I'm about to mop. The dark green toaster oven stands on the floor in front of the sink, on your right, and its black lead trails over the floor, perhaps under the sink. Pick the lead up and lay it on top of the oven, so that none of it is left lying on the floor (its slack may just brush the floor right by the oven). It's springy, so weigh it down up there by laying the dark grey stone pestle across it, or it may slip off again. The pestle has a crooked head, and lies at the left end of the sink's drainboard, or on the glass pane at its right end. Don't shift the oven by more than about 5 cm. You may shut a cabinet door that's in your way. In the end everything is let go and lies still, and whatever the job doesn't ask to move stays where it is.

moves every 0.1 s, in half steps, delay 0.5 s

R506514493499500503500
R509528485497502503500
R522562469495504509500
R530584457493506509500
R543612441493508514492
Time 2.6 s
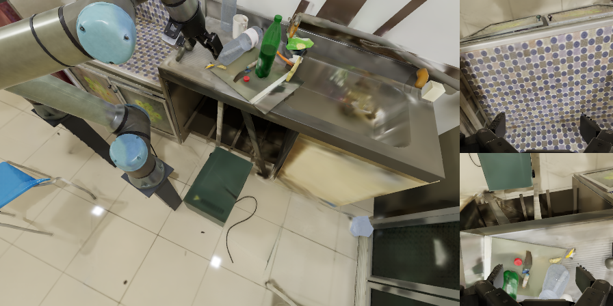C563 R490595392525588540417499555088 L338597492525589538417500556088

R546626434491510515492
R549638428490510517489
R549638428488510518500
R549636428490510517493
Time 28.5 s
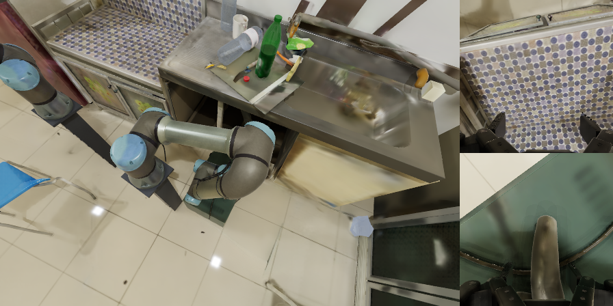C563 R513782328500600500411500455068 L338597492525589538417500556088

R502388499
R500416500
R500440500
R498474501
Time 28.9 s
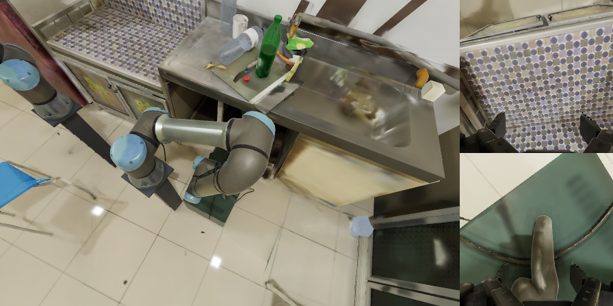C563 R512770328500600500411500455078 L338597492525589538417500556088

R500486500
hold
hold
hold
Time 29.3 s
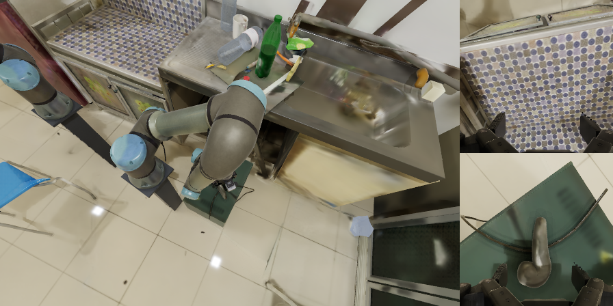C563 R513752328500600500411500455080 L338597492525589538417500556088

hold
hold
hold
hold
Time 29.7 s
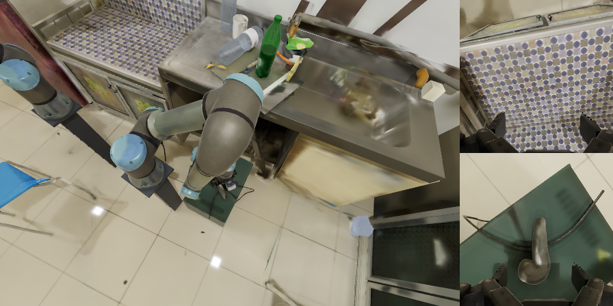C563 R513750328500600500411500455080 L338597492525589538417500556088

hold
hold
hold
hold
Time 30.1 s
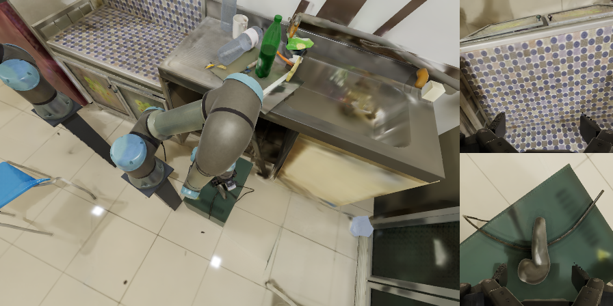C563 R513750328500600500411500455080 L338597492525589538417500556088

hold
hold
hold
hold
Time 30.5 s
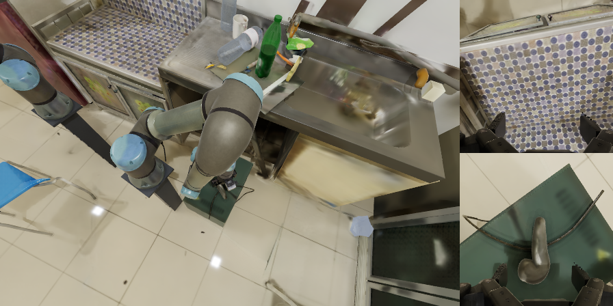C563 R513750328500600500411500455080 L338597492525589538417500556088

done
